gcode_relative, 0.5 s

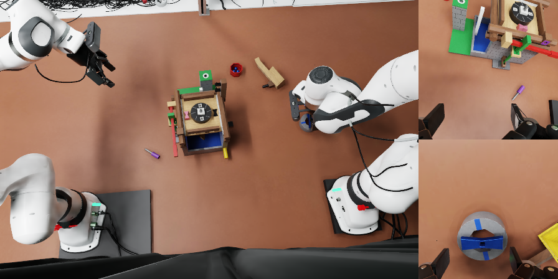R 315 -427 61, -1 -23 -97, 100 -5 0, 82. L 433 351 275, -20 -50 -84, -95 -10 28, 88. Camera -165 28 1171, 35 -1 -94, -6 -100 -1

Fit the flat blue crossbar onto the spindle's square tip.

T1 G91 G1 X0.0 Y-2.0 Z-8.5 A0.0 B0.0 C0.0 S81.7
